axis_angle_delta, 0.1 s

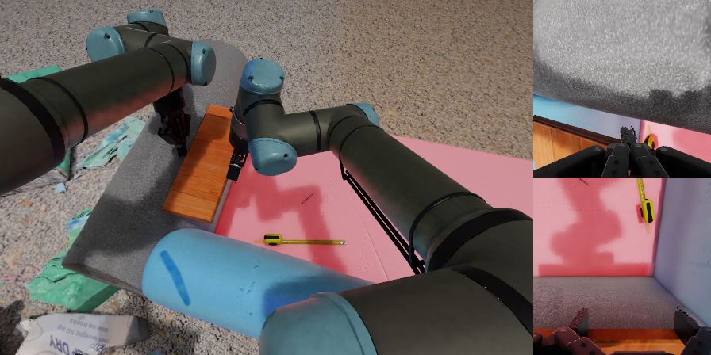R 571 176 352, -4 23 -97, -100 0 4, 87. L 568 323 369, -47 -23 -85, 88 -2 -48, 0. Camera 196 6 1024, 46 11 -88, 24 -97 0

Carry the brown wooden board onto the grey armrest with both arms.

right position: -0.4 1.9 0.8; rotation: 0.87 -0.40 0.28 0.6; gripper: 8.7
left position: -0.1 1.0 0.6; rotation: -0.81 0.09 -0.58 0.6; gripper: 0.0
